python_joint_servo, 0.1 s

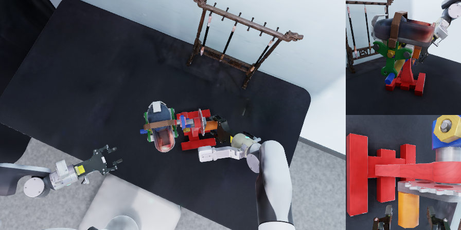R joints 84 41 -113 -62 11 -33 28, 557 -142 101, 25 63 -73, 62 48 62, 54. L joints -6 73 74 -127 -33 -22 30, 291 113 138, 78 -58 -23, -59 -81 2, 37. Camera 321 -96 1029, 21 11 -97, 48 -88 0
right.servo_j([1.472, 0.723, -1.971, -1.076, 0.196, -0.581, 0.481])
right.gripper.move(0.054)
left.servo_j([-0.100, 1.282, 1.293, -2.212, -0.575, -0.386, 0.518])
left.gripper.move(0.037)

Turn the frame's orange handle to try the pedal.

right.servo_j([1.455, 0.698, -1.972, -1.048, 0.192, -0.582, 0.469])
right.gripper.move(0.055)
left.gripper.move(0.038)
